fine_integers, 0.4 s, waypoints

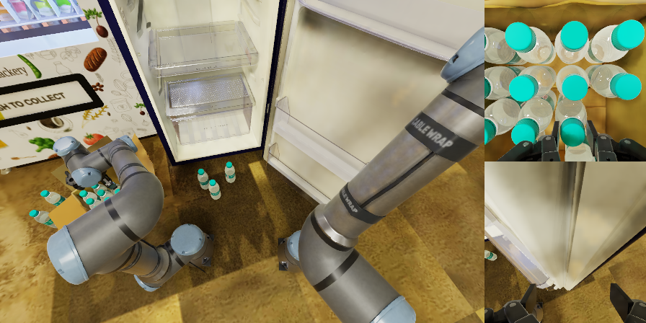R 151 -451 723, 48 1 -88, -1 -100 -2, 88. L 235 632 162, 0 0 -100, 61 79 0, 37. Camera -179 -5 1087, 52 4 -85, 5 -100 -1
15101,-45083,72306,-30312,233,-7745,8758,23465,63172,16187,10166,29722,-40,3693

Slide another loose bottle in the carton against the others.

15102,-45083,72305,-30312,234,-7745,8760,24339,62718,21592,10169,29724,-21,3610
